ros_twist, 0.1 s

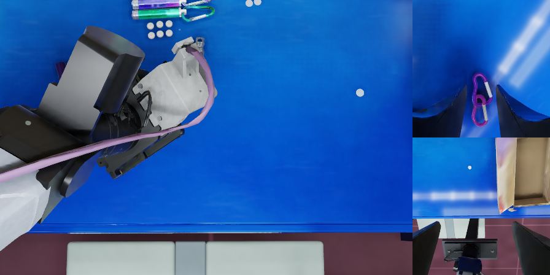R 276 -278 299, 47 1 -88, -3 -100 -2, 87. L 262 51 25, 25 -42 -87, -86 -52 1, 34. Camera 154 -4 706, 15 -5 -99, 0 -100 5

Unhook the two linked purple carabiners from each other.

right_twist: {linear: {x: 0.000, y: 0.000, z: 0.000}, angular: {x: 0.00, y: 0.00, z: 0.00}}
right_gripper: {position: 0.087}
left_twist: {linear: {x: -0.004, y: 0.003, z: -0.006}, angular: {x: 0.01, y: 0.02, z: 0.00}}
left_gripper: {position: 0.034}
